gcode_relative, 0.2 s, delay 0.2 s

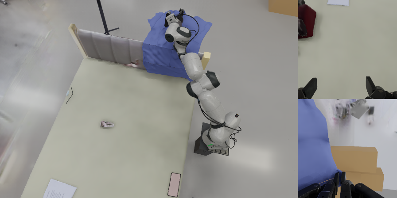R 455 -1126 485, -12 -98 -18, -2 -18 98, 9. L 346 351 385, 46 0 -89, -3 -100 -2, 89. Camera 417 149 1626, 9 -38 -92, -97 -24 0

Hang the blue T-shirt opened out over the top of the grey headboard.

T1 G91 G1 X-0.4 Y0.2 Z0.0 A0.0 B0.0 C0.0 S45.0
